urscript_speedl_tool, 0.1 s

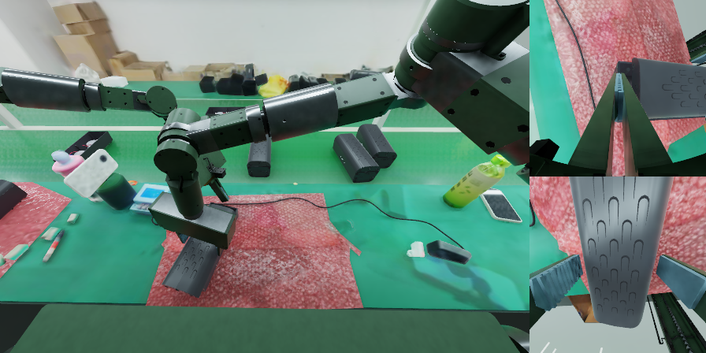R -157 432 195, -14 99 5, 95 15 -26, 86. L -126 429 336, 42 86 -30, -26 -20 -94, 0. Base. Head 0 46. Camera 527, 0 71 70, 100 1 0

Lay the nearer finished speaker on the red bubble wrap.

speedl(in_tool([0.031, -0.001, -0.105, 0.03, -0.05, -0.12]), a=5) # right
rq_move(0) # right
speedl(in_tool([0.058, 0.006, -0.085, 0.03, 0.02, -0.04]), a=5) # left
rq_move(255) # left
set_base([0.000, 0.000, 0.00])
set_head([0.00, 0.00])
